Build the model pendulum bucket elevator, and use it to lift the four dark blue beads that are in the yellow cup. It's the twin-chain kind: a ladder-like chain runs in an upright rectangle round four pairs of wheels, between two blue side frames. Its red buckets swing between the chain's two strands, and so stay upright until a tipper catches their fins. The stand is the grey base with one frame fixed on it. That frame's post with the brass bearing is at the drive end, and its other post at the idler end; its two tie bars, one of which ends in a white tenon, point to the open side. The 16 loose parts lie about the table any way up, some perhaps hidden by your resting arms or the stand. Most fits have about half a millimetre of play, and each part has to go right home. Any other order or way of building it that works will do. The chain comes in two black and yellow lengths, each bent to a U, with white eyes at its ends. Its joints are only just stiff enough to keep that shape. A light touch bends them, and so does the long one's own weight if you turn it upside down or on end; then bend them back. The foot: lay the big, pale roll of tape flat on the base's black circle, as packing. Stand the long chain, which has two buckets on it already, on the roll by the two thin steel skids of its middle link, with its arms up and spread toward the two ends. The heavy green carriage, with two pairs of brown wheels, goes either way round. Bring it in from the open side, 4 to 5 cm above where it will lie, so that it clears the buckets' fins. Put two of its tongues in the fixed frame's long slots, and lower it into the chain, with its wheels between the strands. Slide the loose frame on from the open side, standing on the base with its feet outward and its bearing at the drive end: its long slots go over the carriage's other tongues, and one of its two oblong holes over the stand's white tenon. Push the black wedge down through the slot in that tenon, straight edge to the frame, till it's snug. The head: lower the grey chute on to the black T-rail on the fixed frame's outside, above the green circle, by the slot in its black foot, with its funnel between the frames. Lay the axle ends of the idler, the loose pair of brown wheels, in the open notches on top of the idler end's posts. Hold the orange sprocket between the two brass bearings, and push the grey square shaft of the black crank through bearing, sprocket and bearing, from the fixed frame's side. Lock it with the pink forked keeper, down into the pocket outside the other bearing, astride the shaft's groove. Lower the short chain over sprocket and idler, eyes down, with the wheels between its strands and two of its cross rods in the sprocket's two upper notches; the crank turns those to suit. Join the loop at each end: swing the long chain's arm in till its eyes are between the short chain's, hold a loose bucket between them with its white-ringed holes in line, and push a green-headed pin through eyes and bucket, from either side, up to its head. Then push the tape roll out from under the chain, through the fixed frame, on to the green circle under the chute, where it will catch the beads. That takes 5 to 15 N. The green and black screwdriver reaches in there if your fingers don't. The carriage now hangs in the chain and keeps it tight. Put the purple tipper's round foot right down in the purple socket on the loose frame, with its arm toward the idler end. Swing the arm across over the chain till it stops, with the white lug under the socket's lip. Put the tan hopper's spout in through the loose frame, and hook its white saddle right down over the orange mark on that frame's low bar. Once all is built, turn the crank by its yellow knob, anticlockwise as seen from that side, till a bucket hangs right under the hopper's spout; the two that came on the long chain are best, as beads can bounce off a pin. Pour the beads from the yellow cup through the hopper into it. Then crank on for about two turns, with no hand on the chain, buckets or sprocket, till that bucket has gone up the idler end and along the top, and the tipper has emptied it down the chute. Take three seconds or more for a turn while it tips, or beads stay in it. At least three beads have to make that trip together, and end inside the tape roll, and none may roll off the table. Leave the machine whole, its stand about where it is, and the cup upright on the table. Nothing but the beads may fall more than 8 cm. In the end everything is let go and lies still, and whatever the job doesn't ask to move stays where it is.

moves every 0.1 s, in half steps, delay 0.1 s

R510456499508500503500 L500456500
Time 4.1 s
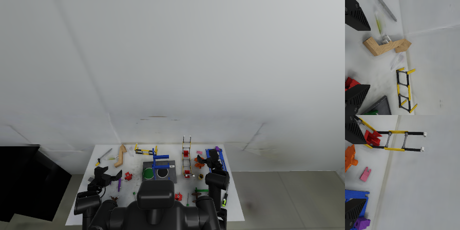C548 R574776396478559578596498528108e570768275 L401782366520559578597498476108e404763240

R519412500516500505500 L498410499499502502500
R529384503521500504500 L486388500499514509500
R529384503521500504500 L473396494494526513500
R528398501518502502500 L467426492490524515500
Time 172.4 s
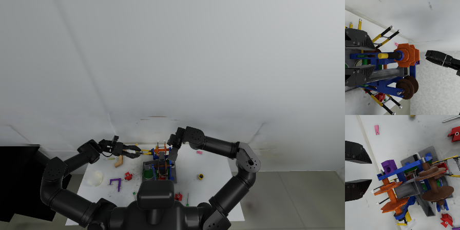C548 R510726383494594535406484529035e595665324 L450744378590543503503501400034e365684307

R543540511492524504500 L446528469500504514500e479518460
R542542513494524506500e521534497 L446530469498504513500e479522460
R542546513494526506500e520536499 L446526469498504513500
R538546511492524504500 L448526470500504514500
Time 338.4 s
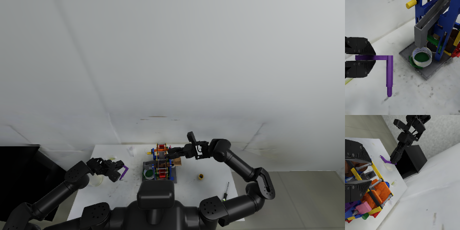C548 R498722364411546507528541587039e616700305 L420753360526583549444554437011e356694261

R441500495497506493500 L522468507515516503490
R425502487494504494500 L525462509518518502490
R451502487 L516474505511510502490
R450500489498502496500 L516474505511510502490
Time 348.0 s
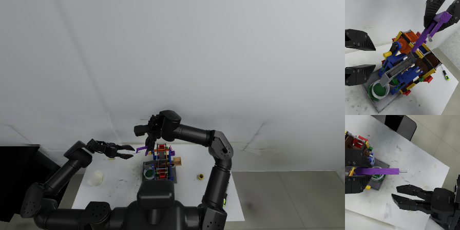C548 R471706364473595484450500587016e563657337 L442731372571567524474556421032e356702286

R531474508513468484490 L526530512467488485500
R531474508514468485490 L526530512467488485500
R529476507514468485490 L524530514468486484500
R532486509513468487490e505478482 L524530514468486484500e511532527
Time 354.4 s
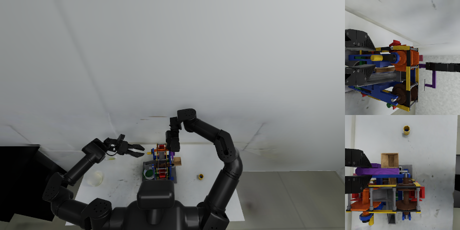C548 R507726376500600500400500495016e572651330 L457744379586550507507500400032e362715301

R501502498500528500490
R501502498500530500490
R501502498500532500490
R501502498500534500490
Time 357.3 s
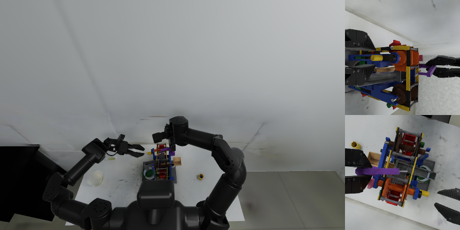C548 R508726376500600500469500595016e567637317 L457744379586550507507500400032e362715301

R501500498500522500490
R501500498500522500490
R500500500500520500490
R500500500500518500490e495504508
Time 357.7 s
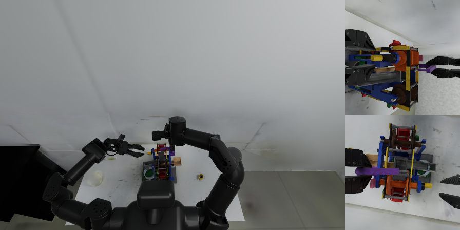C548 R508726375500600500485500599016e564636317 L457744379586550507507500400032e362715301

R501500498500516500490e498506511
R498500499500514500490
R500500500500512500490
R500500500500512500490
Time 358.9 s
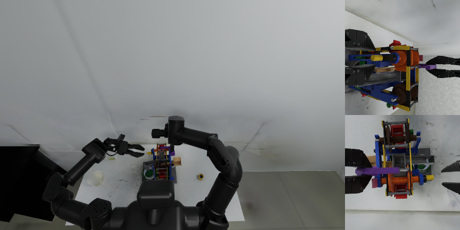C548 R508726375500600500499500600017e562636318 L457744379586550507507500400032e362715301

R500500500500500500527
R500500500500500500511
hold
hold
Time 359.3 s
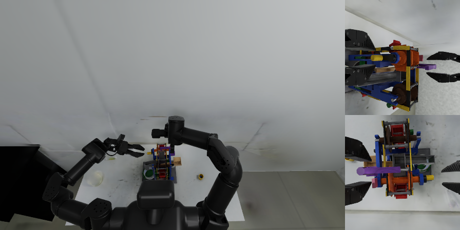C548 R508726375500600500499500600046e562636318 L457744379586550507507500400032e362715301

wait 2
R500474500
R500448500
R518462505505506511500
R538492504510512521500
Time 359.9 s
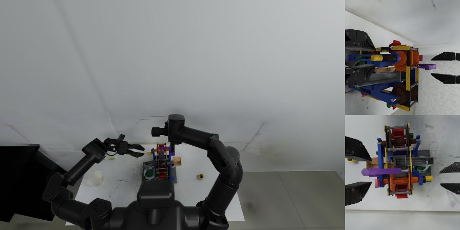C548 R509721375499600500500500600046e564636316 L457744379586550506507500400032e362715301

R553528496508514524500
R551546495506514523500e613552493
R548554493505512522500e608564492
R543556490503512524500
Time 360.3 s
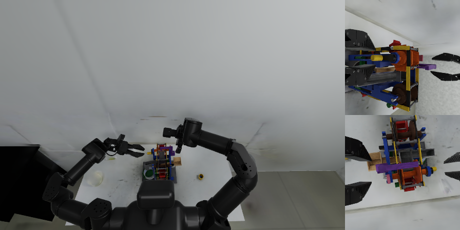C548 R518726376484598508510493599046e583642312 L457744379586550506507500400032e362715301

R544558491505512525500
R546558492503512524500
R545558489505512522500
R544558488505512522500
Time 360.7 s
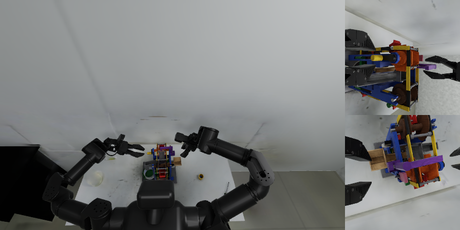C548 R527737376469594515519491598046e602657307 L457744379586550506507500400032e362715301

R545558486505512522500
R527534492503508517500
R523534484503506514500
R532540480505506515500
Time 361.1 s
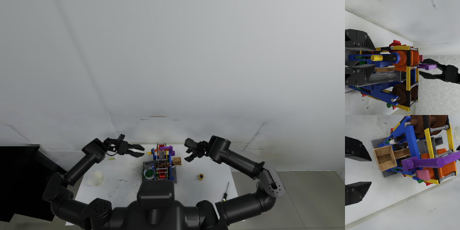C548 R534747374460589519527491596046e614673300 L457744379586550506507500400032e362715301

R539556470501508520500
R522534481502506516500
R519534479502506516500
R531542478505506515500
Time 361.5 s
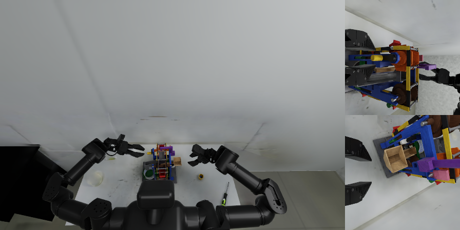C548 R542755370452584525532491594046e621699286 L457744379586550506507500400032e362715301

R534556470503508521500e483626395
R521536478501506513500e487562429
R527540477500506512500
R534544477505506515500
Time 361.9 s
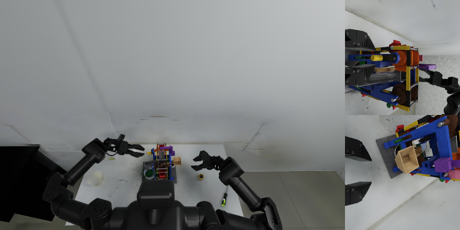C548 R548763367445578529537491593046e619719271 L457744379586550506507500400032e362715301

R544560469501510520500
R530542479500508512500
R532540480500508512500
R538544479505506515500
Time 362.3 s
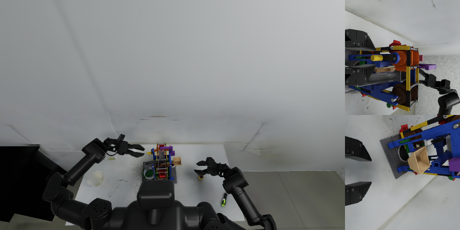C548 R554772362439572533541493591046e613728256 L457744379586550506507500400032e362715301

R549560473502510518500
R530542479500506512500
R530542479500506512500
R534546477505506515500
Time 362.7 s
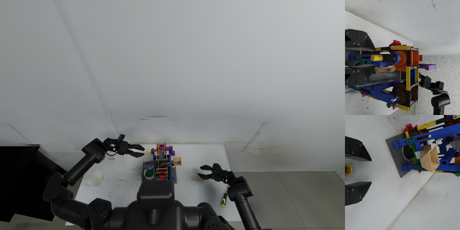C548 R562780359434565538546494589046e607732245 L457744379586550506507500400032e362715301

R542560473501510517500
R529542481500508512500e483508482
R524532485501506510500e489506491
R522528485502504508500
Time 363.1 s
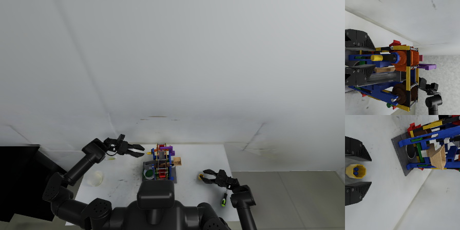C548 R568788355430558543550497586046e603735241 L457744379586550506507500400032e362715301

R522532485501504510500
R517524489502502508500
R514518493501502506500
R511514495499502504500
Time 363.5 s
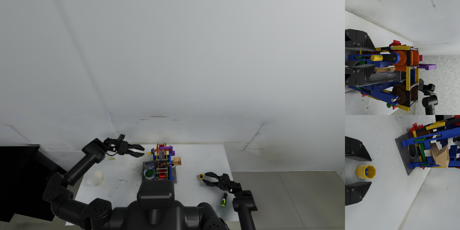C548 R572793353428554544552499585046e601737239 L457744379586550506507500400032e362715301

R508512496499502504500
R508510496502502504500
R508510496502502504500
R506512494501502506500
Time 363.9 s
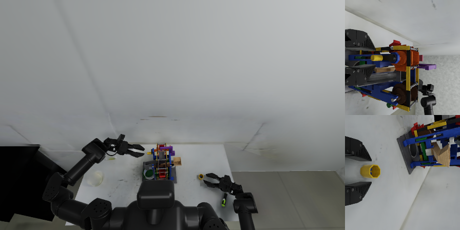C548 R574795352428552546553499585046e599738239 L457744379586550506507500400032e362715301

R504508498
hold
hold
hold
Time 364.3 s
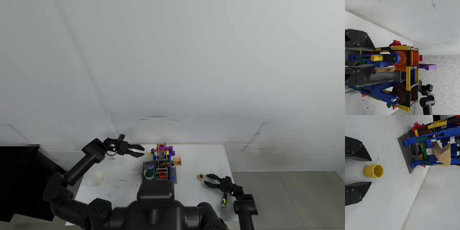C548 R575797351427550547554500584046e599739240 L457744379586550506507500400032e362715302

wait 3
R487508506500502500500 L521512502
R478514512 L537522503
R479510510500502500500 L533520498
R483508511 L526516498
R483508511 L525516502
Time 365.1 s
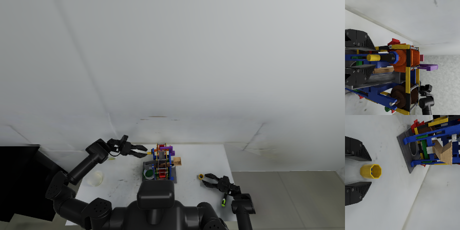C548 R572799353428550548555500583046e598741240 L462746380586550507507501400032e364717304

R483508511 L527518499
R487506508 L522514500
R492504504 L513508499
R492504504 L504506501
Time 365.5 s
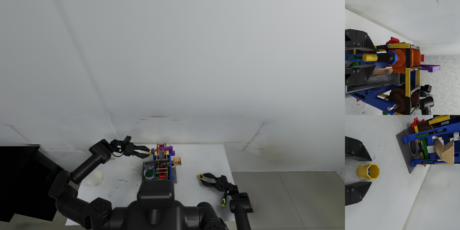C548 R569800354428550548555500583046e597742241 L467749380586550507507501400032e365718305

R491506506 L502504501
R490506508
R490506508
R490508508
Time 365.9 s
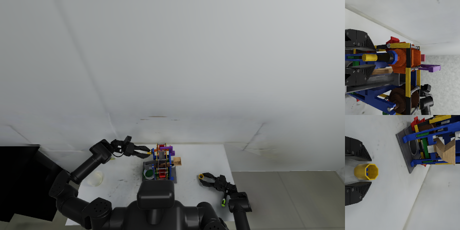C548 R568801355428550548555500583046e597742242 L467749380586550506507501400032e365719306

R491508506
R498504503
hold
hold
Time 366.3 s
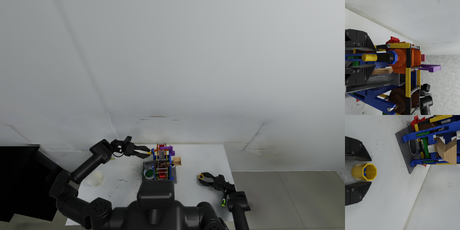C548 R566802356428550548555500583046e597743242 L467749380586550506507500400032e365719306

hold
R502502501498500499460 L500500500500502500479
R502502501498500499460 L500500500500502500479
R501498503501500498463 L501498498500502500483
R500498500500500500465 L500496500500500500493
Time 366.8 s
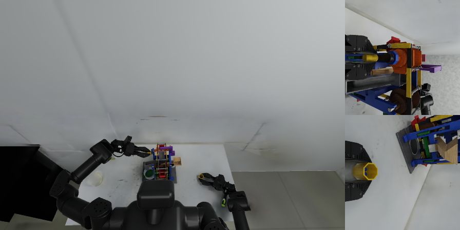C548 R566803356428550548555500583035e597743243 L467750380586550506507500400017e365719306

R500498500500500500465 L500496500500500500495
R498500499500500500465 L500498500500500500495
L500498500501500498495
L500498500501500498505
hold
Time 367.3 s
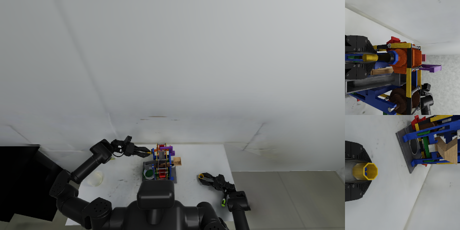C548 R566802356428550548555500583035e597743243 L467750380586550506507500400016e365719306

hold
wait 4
R500474500 L501498491
R500450500 L502496479
R499434502504498498490 L502492475
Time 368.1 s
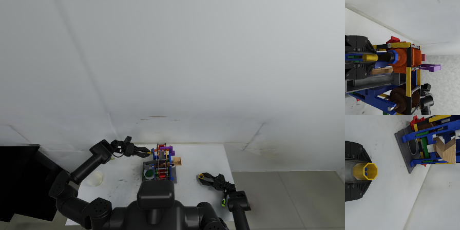C548 R566799356428550548556501583035e598742242 L467749379587550507507500400016e365718305

R496434499502496497490 L503490473
R485432497505490492490 L503488478
R478430497509484487490 L502486482
R475434498508482484490 L501486484
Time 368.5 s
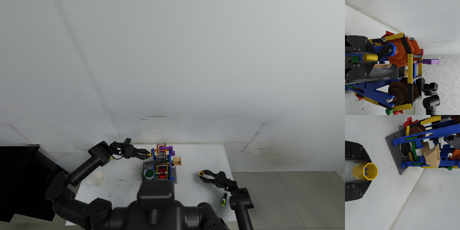C548 R565788356428551547553497585035e600738240 L467748375587550507507500400016e363717302

R475436498508482484490 L503484485
R471434497509480482490 L502482487
R472438499509482482490 L500482488
R471436497511482483490 L502482489
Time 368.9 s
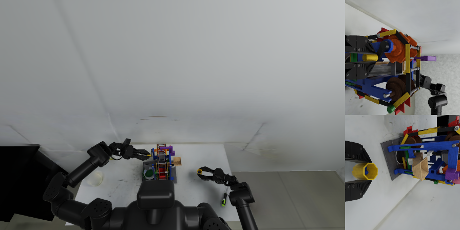C548 R559775356428557541541487590035e604733240 L467746373587550507507500400016e362716301

R471434497511480483490 L501480491
R472438499510482485490 L500478493
R472436499510482485490 L501478496
R469432499509480482490e529470533 L501478498
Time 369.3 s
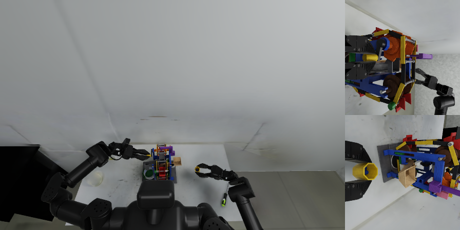C548 R553762355430563535526476594035e609728245 L468743371587550506507500400016e361714300

R471434500511480483490e531470537 L501478498
R466438504511478483490 L501476503
R463438509511478483490 L499474504
R467446510510480485490 L499478504
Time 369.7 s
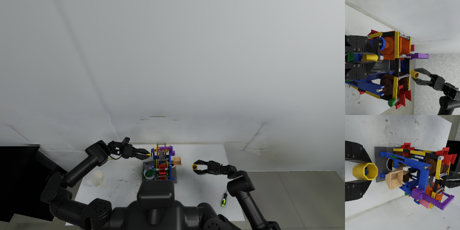C548 R546749355433568530509468594035e614723253 L468739371587550506507500400016e361713301

R462468525508478488490 L500482507
R454484541507474490490 L501480510
R456492541505476492490 L500480512
R458498542504478493490 L498482513
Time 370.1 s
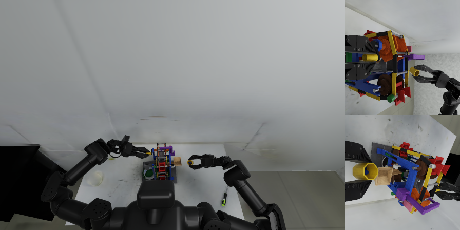C548 R539744360435572524493463593035e620715266 L468736372587550506507500400016e362713302

R455500547503476495490 L498486513
R459502545503478495490 L500486514
R476504530502486494490 L500490512
R480504523501488496490 L500494507
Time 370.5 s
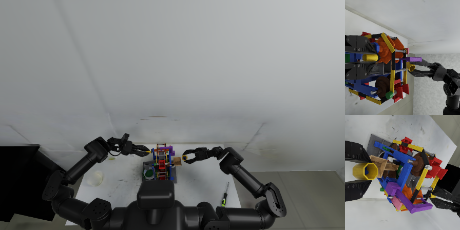C548 R529743369434574516476460589035e622700285 L468734374587549506507500400016e363713303

R479500525502488497490 L499498504
R482504524501490496490
R482504520499492497490
R487502516501492498490
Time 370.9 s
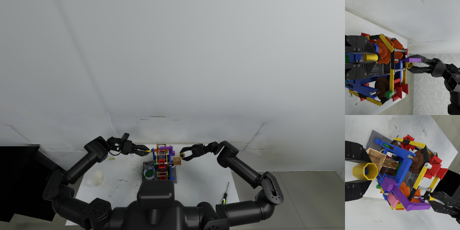C548 R525743373435575511469460586035e620692294 L468733375587549506507500400016e363713304

R490502512501494498490
R492502512
R492502509500496500490
R493500510500494500490
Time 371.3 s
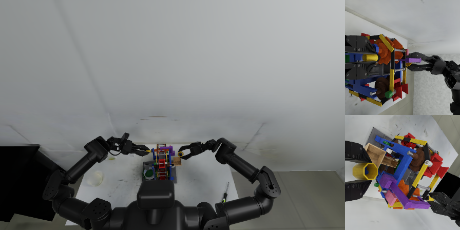C548 R523743375435575509465459584035e618688299 L468733375587549506507500400016e363713304

R492500512
R495500508499498497490
R497500505
hold
